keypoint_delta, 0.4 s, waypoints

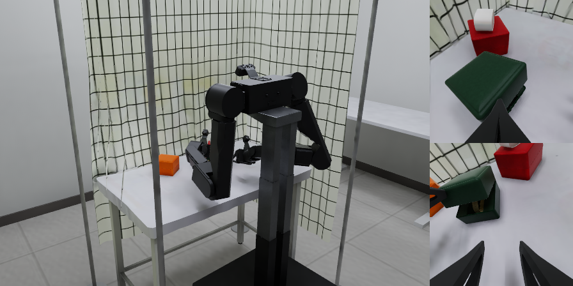R 111 751 1798, -56 51 65, 82 31 47, 43. L -36 725 1828, 31 51 80, 94 -1 -35, 0. Camera 834, 0 34 94, 100 0 0

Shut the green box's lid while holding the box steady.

R510489495477487485520507512 L506525476497502499497502499
